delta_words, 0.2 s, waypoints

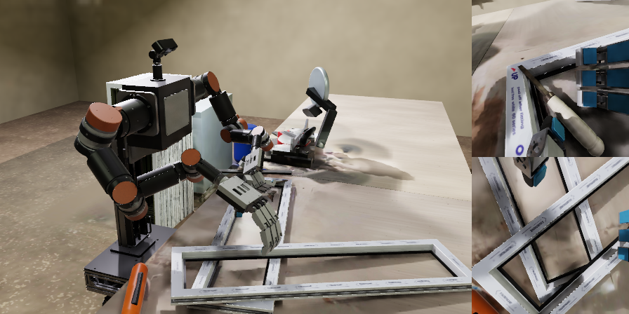R 32 695 1245, -25 95 17, -37 -25 90, 141, tips -101 -33 150, -163 -199 128, -134 -218 125, -104 -235 124. L 137 836 1888, 71 69 15, 16 5 -99, 35, tips -101 65 136, -99 115 135, -70 127 131, -42 139 125. Camera 863, 0 34 94, 100 0 0

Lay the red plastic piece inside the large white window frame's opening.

R right 0 open 1t499500500i500500500m500499500r500501500 L up 6 tipaway 0 open 3t500500500i500499500m500500500r500500500
